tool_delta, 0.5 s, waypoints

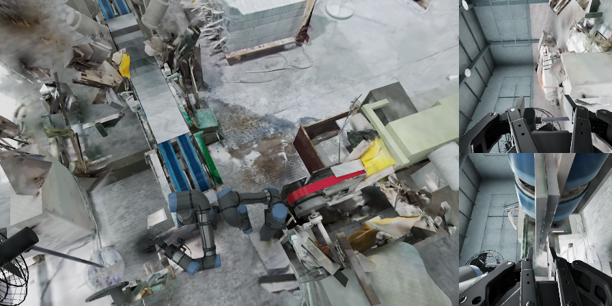R -111 2406 701, -98 0 20, 0 100 0, 26. L -410 1796 342, -82 0 57, -1 100 -1, 60. Camera 2627, 2 89 45, 100 -2 0

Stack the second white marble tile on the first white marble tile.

R523411491500500500499 L500500500500500500501
